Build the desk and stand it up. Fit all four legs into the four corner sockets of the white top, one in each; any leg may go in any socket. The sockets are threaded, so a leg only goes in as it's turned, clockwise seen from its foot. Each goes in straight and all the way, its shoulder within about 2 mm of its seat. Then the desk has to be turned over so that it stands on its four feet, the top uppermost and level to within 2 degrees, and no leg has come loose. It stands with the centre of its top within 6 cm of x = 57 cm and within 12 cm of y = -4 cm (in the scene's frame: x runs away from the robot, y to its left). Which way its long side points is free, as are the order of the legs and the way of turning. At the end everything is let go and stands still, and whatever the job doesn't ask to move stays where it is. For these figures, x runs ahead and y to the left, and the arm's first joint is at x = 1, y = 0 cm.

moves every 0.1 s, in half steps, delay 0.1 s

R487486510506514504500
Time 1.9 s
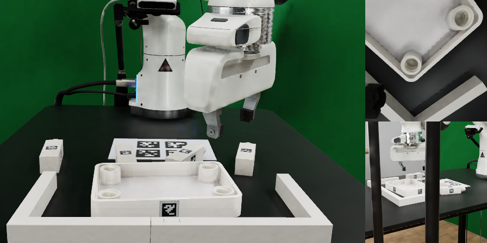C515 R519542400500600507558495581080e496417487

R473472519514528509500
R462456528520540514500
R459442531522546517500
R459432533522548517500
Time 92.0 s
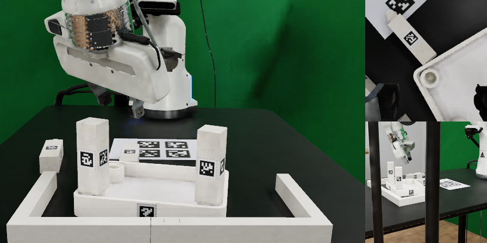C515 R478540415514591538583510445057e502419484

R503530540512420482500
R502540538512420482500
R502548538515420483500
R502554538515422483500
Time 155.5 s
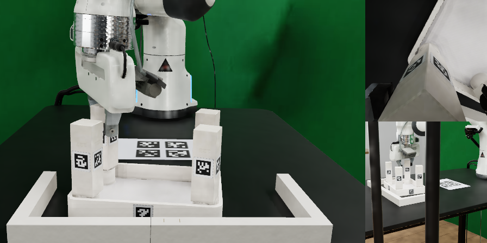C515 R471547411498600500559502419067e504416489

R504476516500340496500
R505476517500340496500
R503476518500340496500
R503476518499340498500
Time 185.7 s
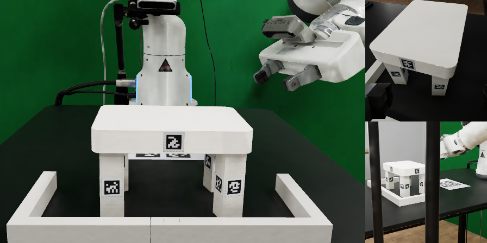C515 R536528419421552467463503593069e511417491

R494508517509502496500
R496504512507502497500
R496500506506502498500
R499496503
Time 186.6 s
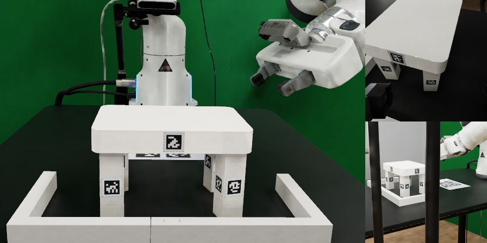C515 R535530421422555471464499593069e510416491

hold
hold
hold
hold
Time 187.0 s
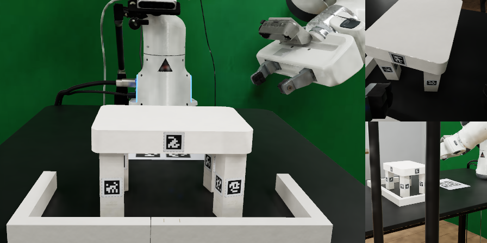C515 R535529421422555470464500593069e509416491

hold
hold
hold
hold
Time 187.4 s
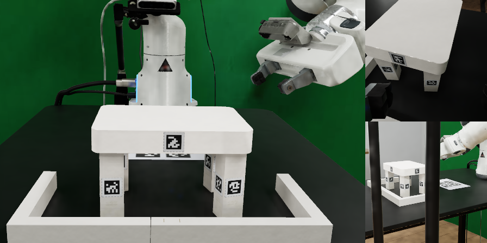C515 R535529421422555470464500593069e509416491

hold
hold
hold
hold
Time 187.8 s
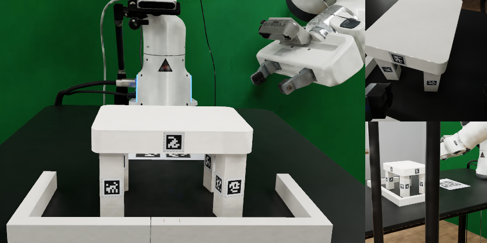C515 R535529421422555470464500593069e509416491

hold
hold
hold
hold
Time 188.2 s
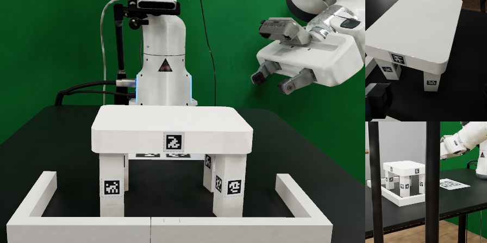C515 R535529421422555470464500593069e509416491

done
